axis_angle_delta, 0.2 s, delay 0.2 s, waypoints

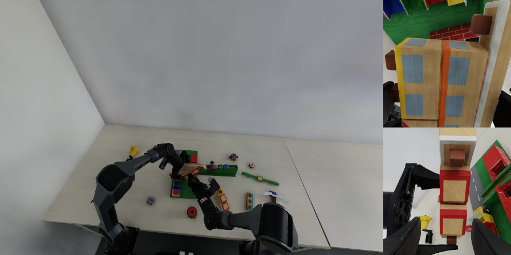R 256 -5 169, 84 44 -31, -6 -48 -87, 50. L 308 39 135, -6 -50 -86, 97 -24 7, 90. Camera -93 -7 906, 69 4 -72, 10 -99 3

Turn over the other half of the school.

right position: 0.6 0.1 -0.4; rotation: -0.83 -0.28 -0.48 0.6; gripper: 5.1
left position: -0.1 -0.1 0.3; rotation: -0.27 0.03 -0.96 0.5; gripper: 5.0
